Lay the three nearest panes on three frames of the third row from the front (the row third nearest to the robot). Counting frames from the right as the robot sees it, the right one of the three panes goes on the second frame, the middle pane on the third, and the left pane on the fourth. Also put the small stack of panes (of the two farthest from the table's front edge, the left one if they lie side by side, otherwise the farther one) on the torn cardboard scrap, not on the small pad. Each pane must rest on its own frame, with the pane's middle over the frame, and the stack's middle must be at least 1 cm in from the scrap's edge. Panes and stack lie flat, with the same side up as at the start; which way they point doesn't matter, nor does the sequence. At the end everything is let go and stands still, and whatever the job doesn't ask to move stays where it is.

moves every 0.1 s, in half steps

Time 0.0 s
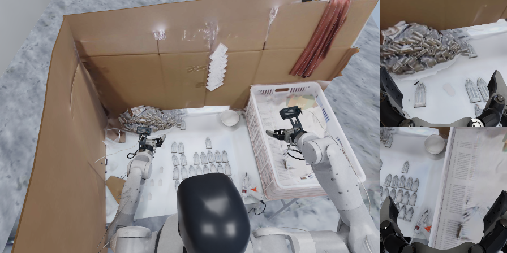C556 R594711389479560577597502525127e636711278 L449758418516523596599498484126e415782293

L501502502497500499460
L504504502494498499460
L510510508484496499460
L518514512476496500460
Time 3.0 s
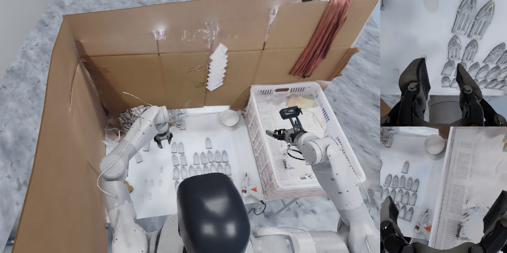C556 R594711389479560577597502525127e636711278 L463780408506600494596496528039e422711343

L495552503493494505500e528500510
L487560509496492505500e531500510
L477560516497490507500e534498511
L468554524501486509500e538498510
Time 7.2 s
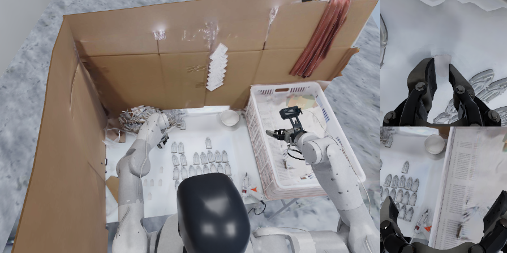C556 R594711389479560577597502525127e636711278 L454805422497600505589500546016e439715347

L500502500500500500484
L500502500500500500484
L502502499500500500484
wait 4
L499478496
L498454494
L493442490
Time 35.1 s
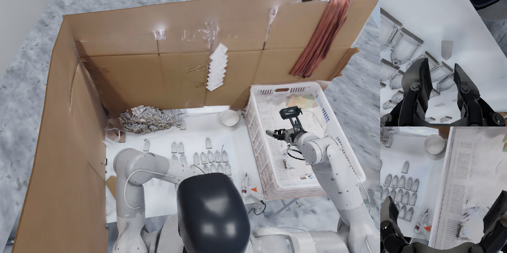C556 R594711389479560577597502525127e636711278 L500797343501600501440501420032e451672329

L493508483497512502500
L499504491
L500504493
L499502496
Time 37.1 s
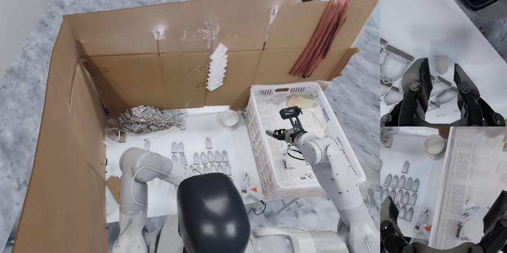C556 R594711389479560577597502525127e636711278 L500805341500600500437500422032e454677333

L501506502
L501506502
L501506504
L499506503
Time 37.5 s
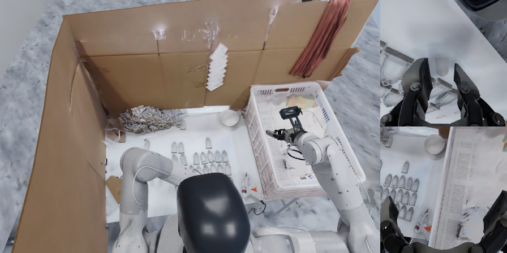C556 R594711389479560577597502525127e636711278 L500806341500600500437500422032e454678333

L500500500
hold
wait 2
L500500500500500500468
L500500500500500500468
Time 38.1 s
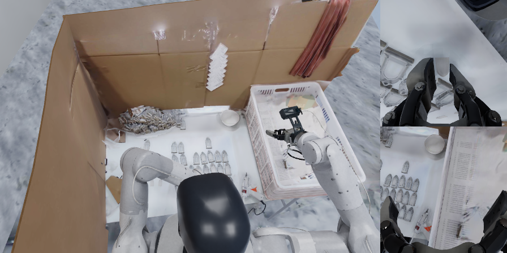C556 R594711389479560577597502525127e636711278 L500806341500600500437500422017e454678333

L500500500500500500482
L500500500500500500485
L500500500500500500485
L500500500500500500485
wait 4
L500496500500496500490
L500492500500492500490
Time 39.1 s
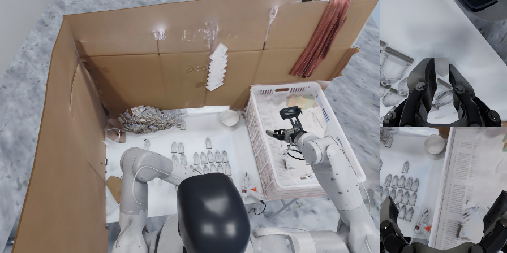C556 R594711389479560577597502525127e636711278 L500805340500600499439499421016e454677333

L504476509502482496490
L510464518504472495490
L519460535505460494490
L529460546504452492490
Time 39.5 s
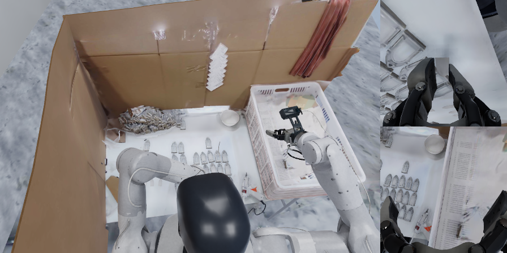C556 R594711389479560577597502525127e636711278 L501800343502600500456501410016e452675331

L535466561506448491490
L538472566506448491490
L538478566504448492490
L539484563504448492490
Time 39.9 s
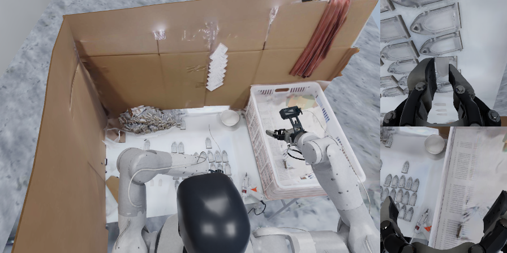C556 R594711389479560577597502525127e636711278 L508794355507600505494506400016e453675331

L540488565506446491490
L540490565504446492490
L539494563504448492490
L540496562504448492490e528522510
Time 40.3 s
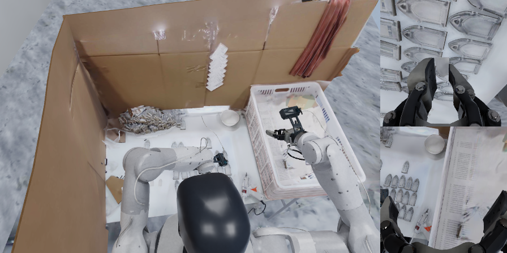C556 R594711389479560577597502525127e636711278 L517792369510599513539508408016e457679334

L539496561503448491490e531526510
L538498566504446492490
L535500566504446492490
L540502562503448491490
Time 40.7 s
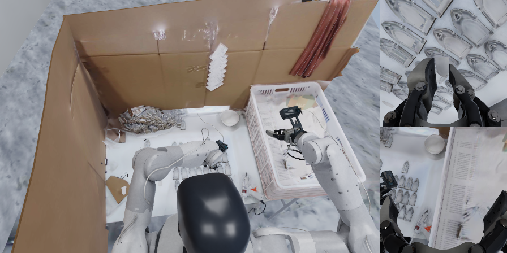C556 R594711389479560577597502525127e636711278 L524792382509598519573507432016e463686336

L540504562503446491490
L540504562504446492490
L541506559503450491490
L540510558503450491490e535568512
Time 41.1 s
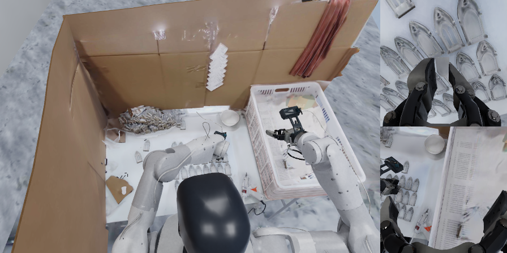C556 R594711389479560577597502525127e636711278 L532793395506597525594504465016e471696338

L530512547503458493490e531566510
L528512534500466493490
L519508524499478496490
L512506514501488497490
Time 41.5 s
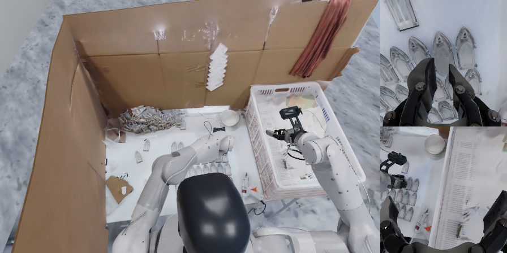C556 R594711389479560577597502525127e636711278 L536795401503596527599501485016e476706339

L503504505
hold
hold
hold
L500506500
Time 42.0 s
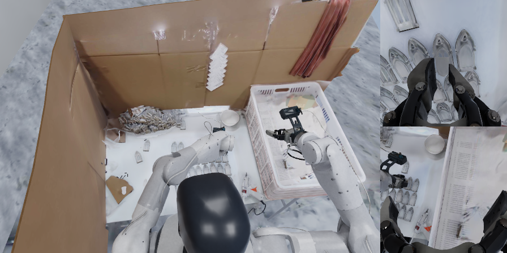C556 R594711389479560577597502525127e636711278 L537795402503596527599500487016e477707339

L501514502
L501520502
L499522503
L499520503
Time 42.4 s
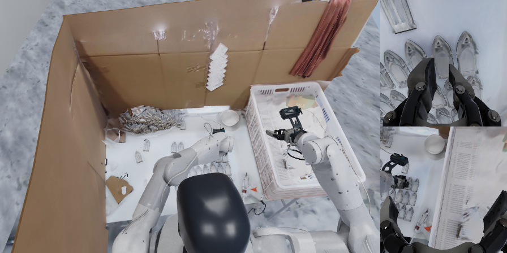C556 R594711389479560577597502525127e636711278 L537799402503596527599500487016e477709339

L501518502
L501512502
L500508500
L499504503500500500514e492510506
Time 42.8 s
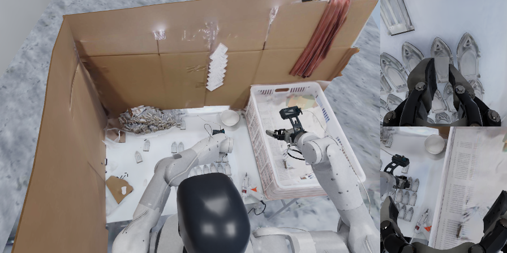C556 R594711389479560577597502525127e636711278 L537801402503596527599501487017e477711339

L500502500500500500510e492508506
L503500498498500497507
hold
hold
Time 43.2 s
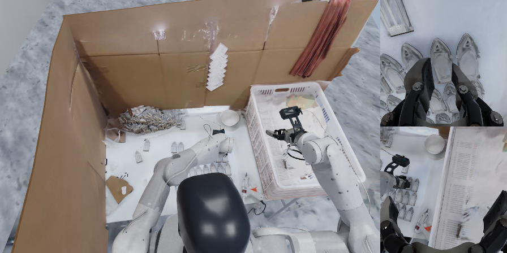C556 R594711389479560577597502525127e636711278 L537802402504596527599500487025e477712340

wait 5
L500494500
L500490500
L497470499
L493456497
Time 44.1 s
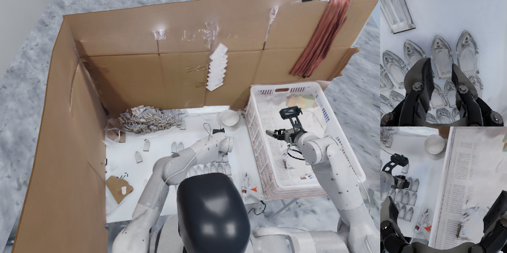C556 R594711389479560577597502525127e636711278 L537798402504596526599500486025e475709340

L488436493500498500540
L482428488500498500540
L474426484503500501540
L467432477503500501540
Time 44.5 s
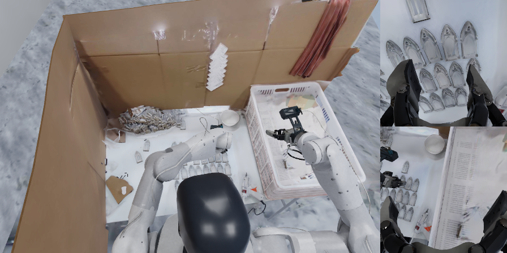C556 R594711389479560577597502525127e636711278 L532784399503596527599500487077e469698340

L469446475500502500540
L473458478500502500540
L481476484500500500526
L490488490500500500512e497474488
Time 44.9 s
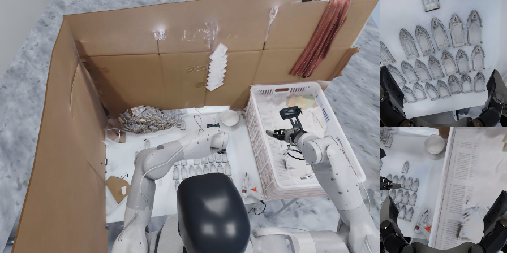C556 R594711389479560577597502525127e636711278 L527777395504596526599499487124e462690339

L495496496e505482489
L493496505
hold
hold
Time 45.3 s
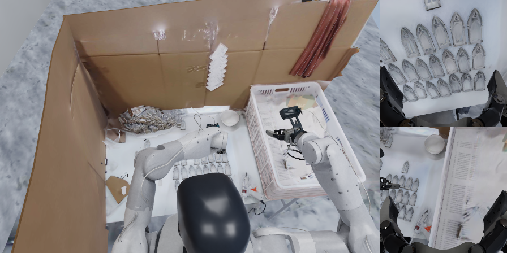C556 R594711389479560577597502525127e636711278 L527776395504596527599500487125e462688338

hold
hold
hold
hold
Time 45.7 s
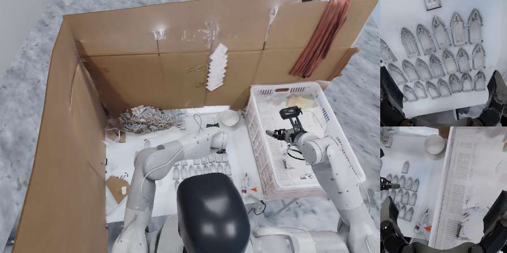C556 R594711389479560577597502525127e636711278 L527777395504596527599500487125e462688338

hold
hold
hold
hold
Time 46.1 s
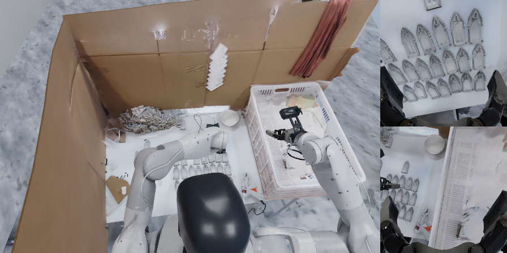C556 R594711389479560577597502525127e636711278 L527777395504596527599500487125e462688338

hold
hold
hold
hold
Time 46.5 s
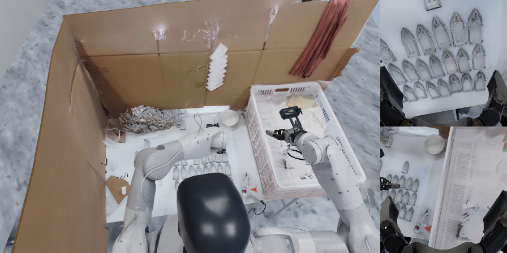C556 R594711389479560577597502525127e636711278 L527777395504596527599500487125e462688338

done
